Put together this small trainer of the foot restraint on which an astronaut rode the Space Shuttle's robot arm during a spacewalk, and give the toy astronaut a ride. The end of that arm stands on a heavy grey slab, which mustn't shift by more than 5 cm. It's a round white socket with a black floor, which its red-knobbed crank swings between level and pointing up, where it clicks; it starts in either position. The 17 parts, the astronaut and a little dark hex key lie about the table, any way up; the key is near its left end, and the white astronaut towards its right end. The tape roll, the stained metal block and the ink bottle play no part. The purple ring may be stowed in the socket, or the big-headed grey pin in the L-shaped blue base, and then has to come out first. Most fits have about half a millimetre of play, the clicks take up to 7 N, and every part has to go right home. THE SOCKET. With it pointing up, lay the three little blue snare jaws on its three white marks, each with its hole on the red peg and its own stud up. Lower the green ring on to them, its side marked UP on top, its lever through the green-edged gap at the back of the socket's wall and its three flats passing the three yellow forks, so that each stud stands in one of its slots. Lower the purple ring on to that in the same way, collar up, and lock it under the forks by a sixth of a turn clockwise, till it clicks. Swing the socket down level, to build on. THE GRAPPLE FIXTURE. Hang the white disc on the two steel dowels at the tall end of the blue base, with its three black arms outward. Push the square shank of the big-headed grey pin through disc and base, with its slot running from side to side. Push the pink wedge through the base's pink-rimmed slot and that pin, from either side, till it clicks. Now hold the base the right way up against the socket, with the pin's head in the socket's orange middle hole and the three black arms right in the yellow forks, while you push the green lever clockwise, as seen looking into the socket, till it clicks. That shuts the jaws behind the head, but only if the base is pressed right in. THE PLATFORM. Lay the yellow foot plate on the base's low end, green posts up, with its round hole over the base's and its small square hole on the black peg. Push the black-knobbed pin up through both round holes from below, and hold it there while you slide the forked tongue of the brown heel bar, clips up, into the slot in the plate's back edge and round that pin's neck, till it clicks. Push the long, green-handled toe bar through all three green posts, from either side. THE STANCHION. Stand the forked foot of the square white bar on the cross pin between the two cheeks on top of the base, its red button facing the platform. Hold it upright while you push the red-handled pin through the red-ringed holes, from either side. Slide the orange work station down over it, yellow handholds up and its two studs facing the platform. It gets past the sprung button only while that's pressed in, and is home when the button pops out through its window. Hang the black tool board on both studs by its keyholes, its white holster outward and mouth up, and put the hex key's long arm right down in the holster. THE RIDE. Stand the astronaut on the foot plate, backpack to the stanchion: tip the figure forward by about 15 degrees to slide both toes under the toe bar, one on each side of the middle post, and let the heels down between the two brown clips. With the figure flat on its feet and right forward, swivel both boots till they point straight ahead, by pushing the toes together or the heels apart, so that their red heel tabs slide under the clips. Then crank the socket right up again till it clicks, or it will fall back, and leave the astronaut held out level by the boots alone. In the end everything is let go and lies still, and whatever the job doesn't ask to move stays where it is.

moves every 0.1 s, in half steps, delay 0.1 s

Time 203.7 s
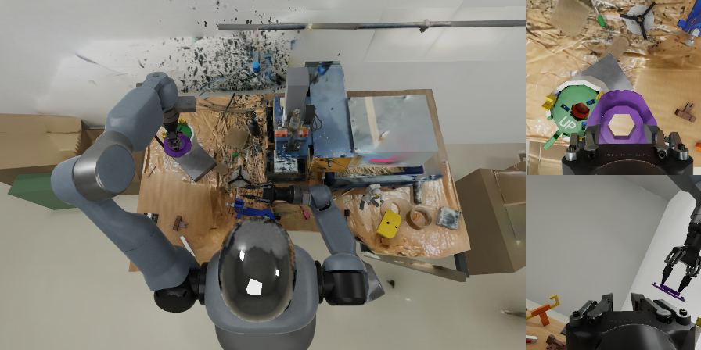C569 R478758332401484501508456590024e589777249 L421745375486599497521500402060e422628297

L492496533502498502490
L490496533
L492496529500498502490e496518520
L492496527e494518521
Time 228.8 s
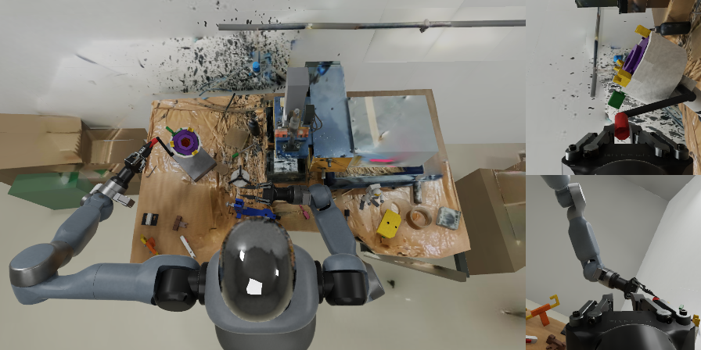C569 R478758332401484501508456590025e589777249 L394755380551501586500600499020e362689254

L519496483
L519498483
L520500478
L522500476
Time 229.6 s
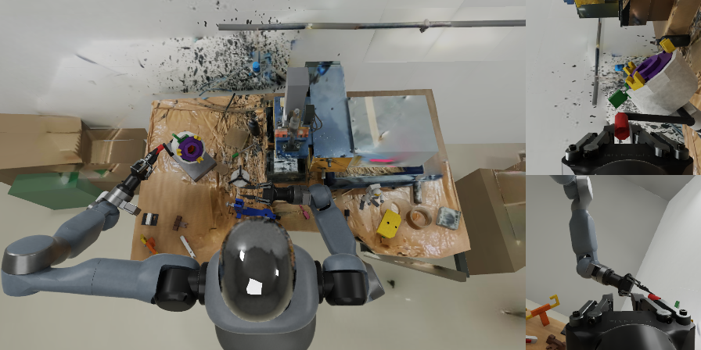C569 R478758332401484501508456590025e589777249 L401755373551500586500600500020e364679258

L520508478
L521508480
L519508483
L517508483
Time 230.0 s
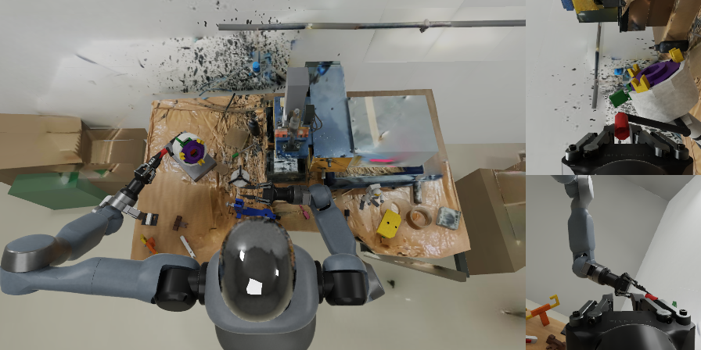C569 R478758332401484501508456590025e589777249 L405756370551500586500600500020e364678259

L517510485
L515510487
L513510489
L513510489
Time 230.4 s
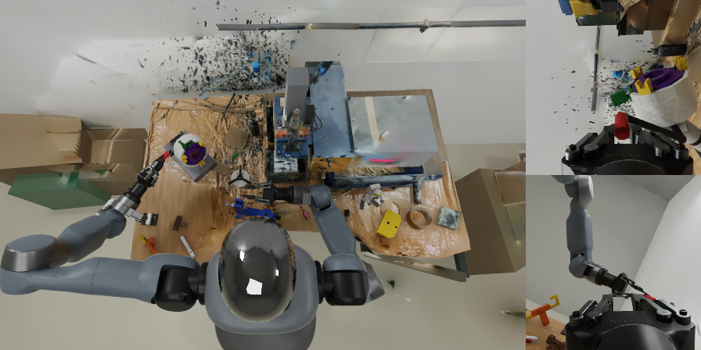C569 R478758332401484501508456590025e589777249 L407757367551500586500600500020e364678259

L513510489
L513510489
L509506491
L508506493
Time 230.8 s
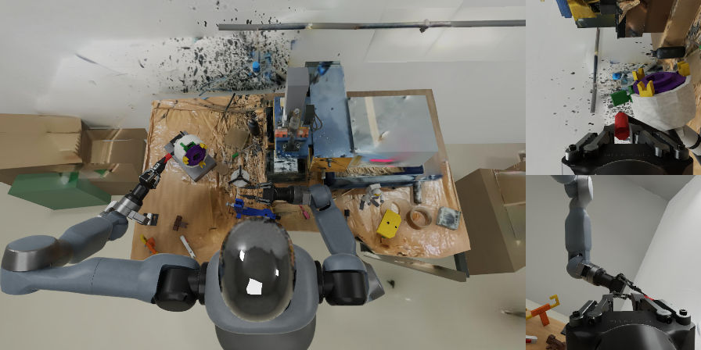C569 R478758332401484501508456590025e589777249 L408758366551500586500600500020e364678259

L508506493
L509508491
L509510491
L509508491
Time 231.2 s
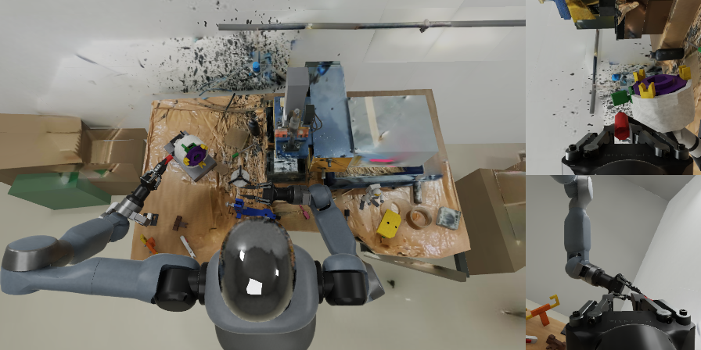C569 R478758332401484501508456590025e589777249 L409759365551500586500600500020e364679259

L510508493
L510508493
L508506493
L508506495
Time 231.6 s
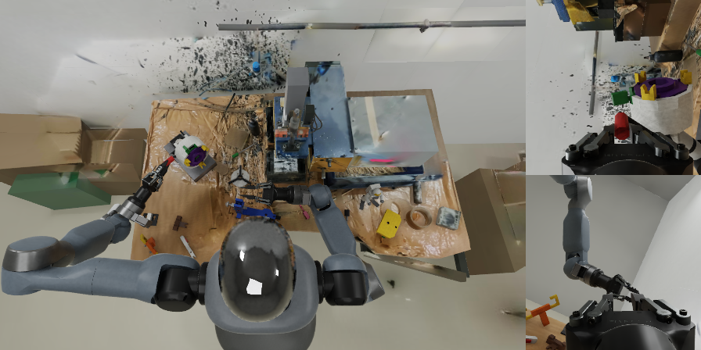C569 R478758332401484501508456590025e589777249 L410760364551500586500600500020e364680259

L508508493
L510510493
L506506496
L504504498
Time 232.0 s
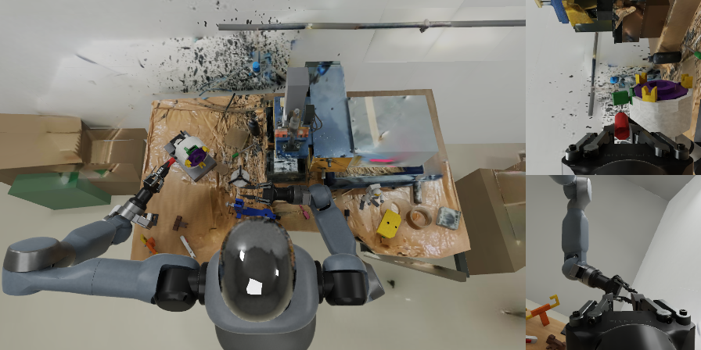C569 R478758332401484501508456590025e589777249 L411761363551500586500600500020e364680258

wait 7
L504504498
L506506496
L508508495
L508508495
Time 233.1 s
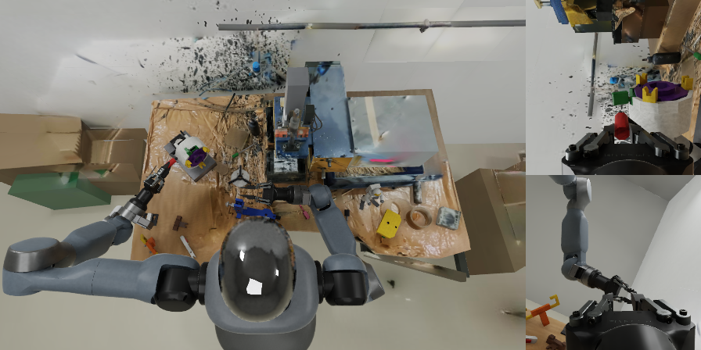C569 R478758332401484501508456590025e589777249 L412762362551500586500600500020e364681258

L506506496
L504506498
L506506498
L506506498
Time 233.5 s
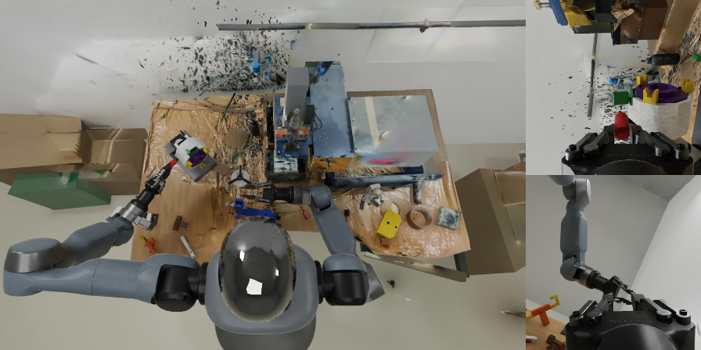C569 R478758332401484501508456590025e589777249 L412763362551500586500600500020e363682258

L504504498
L504504498
L504504498
L504504498
L504504498
L504504498
L504504498
L504504498
L504504498498500500514
L504504498498500500514
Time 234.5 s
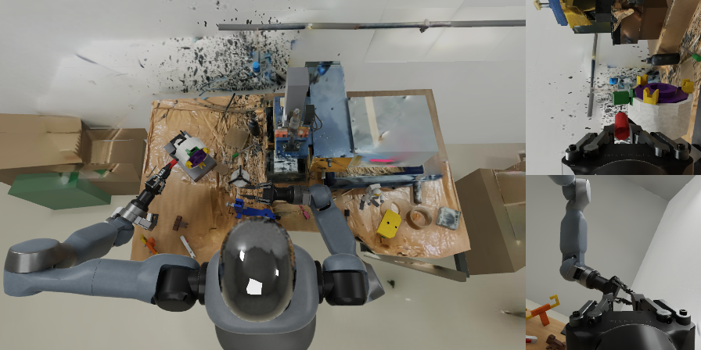C569 R478758332401484501508456590025e589777249 L412763362551500586500600500021e363682258

L504504498500502500512
hold
hold
hold
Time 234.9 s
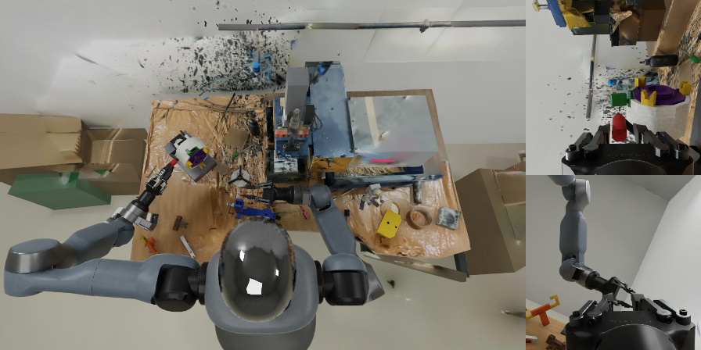C569 R478758332401484501508456590025e589777249 L413764361552501586500600499033e363682258

hold
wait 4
R498508494504500498523 L495500488
R495516486505498492523 L488500479498500498500
R494520480505496490516 L484504473
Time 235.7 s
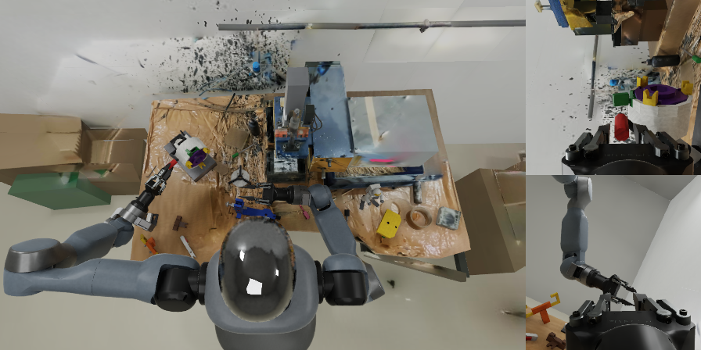C569 R478759332401486501507455589037e589777249 L412763360552500586500600500033e363681258

R494518480505496490500 L484504475
R494520480507496489500 L486504473
R494518480507496489500 L486504475
R494520480507496489500 L491504487
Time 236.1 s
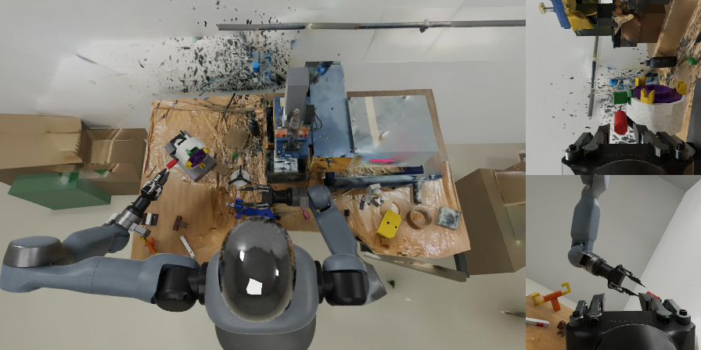C569 R477763328400494498501450587047e591776249 L409763355552500586501600499033e364678260

R494522480507496487500 L496504496
R494524478507496487500
R494522478507496487500
R494522480507496489500 Le497504484
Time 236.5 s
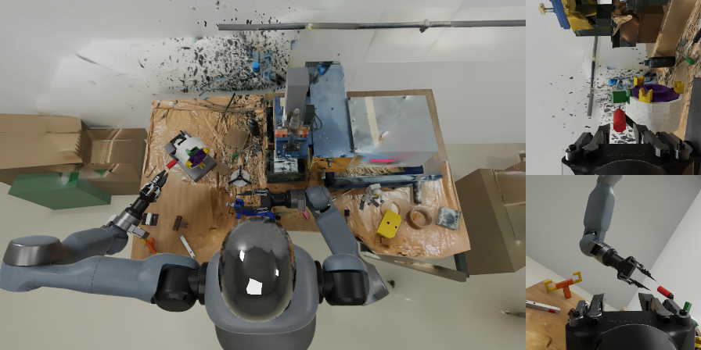C569 R476768325400502496495446584047e592775249 L408763354552501586501600499033e364678260

R497522482509496489500 Le497504482
R499526482511494487500
R499526482511494487500
R499524484511496487500e500500496
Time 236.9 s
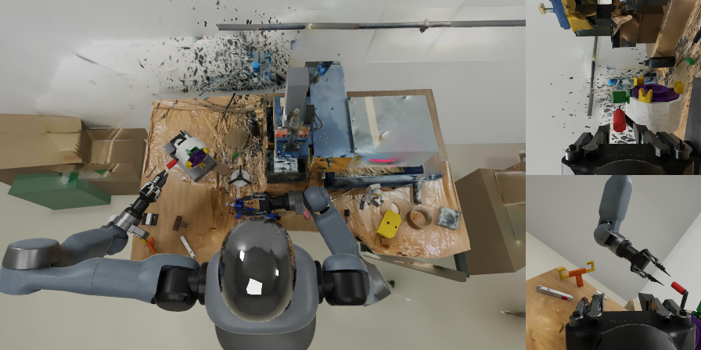C569 R475773321401512493487441580047e593775248 L408763354552501586501600499033e364678258

R499518486507498489500
R499518488507498491500
R501524488511496489500
R501528486513496487500
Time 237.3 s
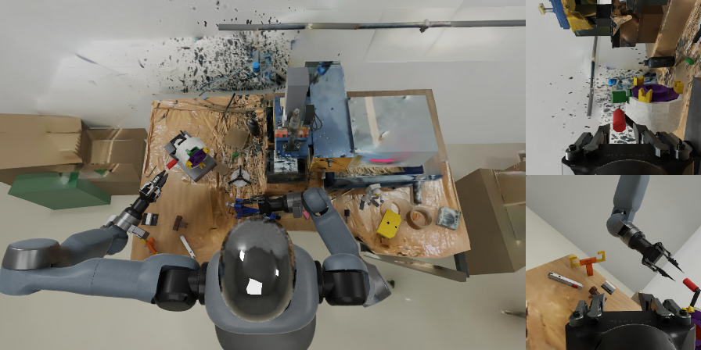C569 R475778319403521492480437575047e594775248 L408763354552501586501600499033e364678258

R503526486513496487500
R501514490507496491500 Le499504486
R503516492507498491500 Le499504486
R506524496513498489500
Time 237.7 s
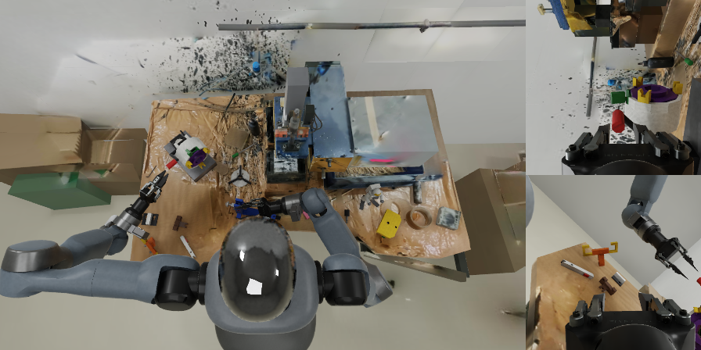C569 R475782317405529492474434570047e594774248 L408764354552501586501600499033e364679257

R505528492515496487500
R505524492513496489500
R507524491513496489500
R510528495515496487500
